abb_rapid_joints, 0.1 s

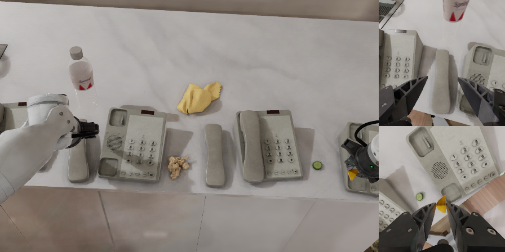R joints -26 -29 20 -63 142 38 -52, 519 -465 76, 28 -5 -96, -66 -73 -16, 20. L joints 26 -48 -23 -73 -108 39 51, 610 266 95, 53 8 -85, 15 -99 0, 63. Camera 24 16 862, 63 -5 -77, -3 -100 5
T_ROB_R: MoveAbsJ [-25.7,-29.2,19.7,-62.8,142.1,37.8,-52.5], vmax, fine, tool0;
T_ROB_R: g_MoveTo 20.2;
T_ROB_L: MoveAbsJ [25.9,-47.9,-23.4,-73.3,-108.3,39.4,50.6], vmax, fine, tool0;
T_ROB_L: g_MoveTo 62.9;

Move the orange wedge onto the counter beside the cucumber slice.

T_ROB_R: MoveAbsJ [-25.7,-29.5,19.7,-62.7,142.1,37.8,-52.6], vmax, fine, tool0;
T_ROB_R: g_MoveTo 18.3;
T_ROB_L: MoveAbsJ [25.9,-48.0,-23.3,-73.0,-108.3,39.3,50.5], vmax, fine, tool0;
T_ROB_L: g_MoveTo 64.3;
